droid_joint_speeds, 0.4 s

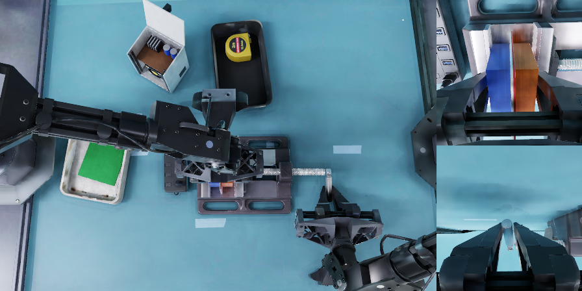R joints 41 28 26 -36 79 -27, -83 -196 27, 79 -2 -62, 1 100 -2, 10. L joints -5 24 1 0 63 -94, -42 20 68, 0 0 -100, -2 -100 0, 44. Camera -152 4 806, 22 3 -98, 0 -100 -3

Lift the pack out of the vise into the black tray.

[0.01, 0.01, 0.01, -0.01, 0.01, 0.01, 1.00, 0.00, -0.03, -0.02, 0.00, 0.05, 0.00, 0.97]
